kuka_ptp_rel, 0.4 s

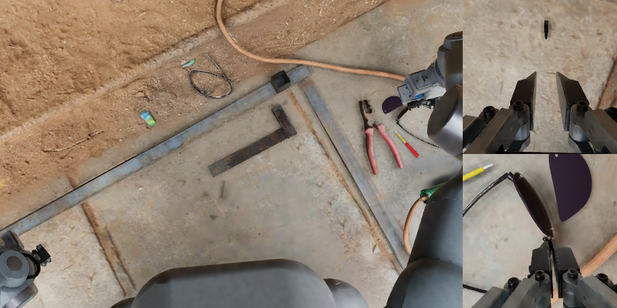R joints 2 61 -131 25 48 27 -34, 484 -490 16, 0 0 -100, 97 25 0, 4. L joints 53 -5 44 -114 -126 -6 -38, 179 402 110, 12 8 -99, 58 -81 1, 18. Camera 91 -1 1436, 21 -2 -98, -9 -100 0

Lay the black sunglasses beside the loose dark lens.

R: PTP_REL {A1 -0.57, A2 0.12, A3 0.25, A4 -1.16, A5 0.16, A6 0.87, A7 -0.69}
R: GRIP(22.0)
L: GRIP(18.7)
